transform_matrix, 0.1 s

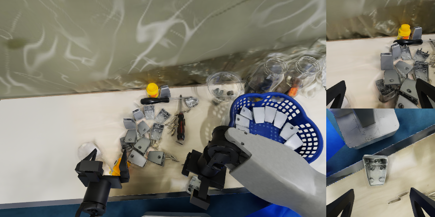R 380 -30 90, -31 14 -94, 37 93 2, 70. L 443 240 144, 93 -3 -36, -3 -100 0, 89. Camera 355 65 677, 41 3 -91, 2 -100 -2
right matrix: -0.876 0.368 -0.311 0.380 0.340 0.930 0.141 -0.030 0.341 0.017 -0.940 0.090; gripper: 0.070
left matrix: 0.364 -0.028 0.931 0.443 -0.012 -1.000 -0.026 0.240 0.931 -0.002 -0.365 0.144; gripper: 0.089

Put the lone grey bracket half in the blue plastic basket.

right matrix: -0.874 0.372 -0.313 0.365 0.347 0.928 0.135 -0.033 0.340 0.009 -0.940 0.055; gripper: 0.069
